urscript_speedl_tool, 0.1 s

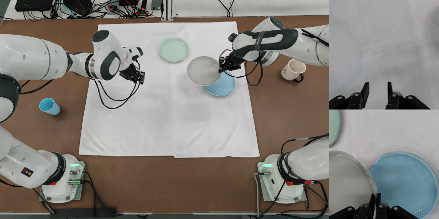R 285 898 589, -37 93 3, 92 37 -11, 7. L -154 897 522, 27 96 1, 93 -26 -26, 35. Camera 1018, -2 93 38, 100 2 0

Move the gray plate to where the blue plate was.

speedl(in_tool([-0.085, -0.245, 0.116, 0.00, 0.03, 0.13]), a=5) # right
rq_move(255) # right
speedl(in_tool([-0.128, -0.226, -0.099, 0.08, -0.12, 0.55]), a=5) # left
rq_move(153) # left
